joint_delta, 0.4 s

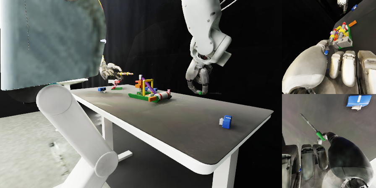R joints 126 -37 -97 88 -136 -43 -14, 449 -383 85, 39 -21 -90, -48 -88 -1, 10, tips -33 -87 197, -30 -101 197, -18 -75 101, 2 -78 93, 20 -85 82. L joints 93 -71 -37 106 27 2 -15, 397 156 145, 26 -96 3, 0 -3 -100, 21, tips -45 85 194, -44 114 195, -21 77 100, 0 79 94, 18 86 83. Camera -139 -683 200, 63 75 -19, 77 -64 0

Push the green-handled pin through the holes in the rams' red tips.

R557507480542505504516490r500500500 L489514504475520493519479t500500500
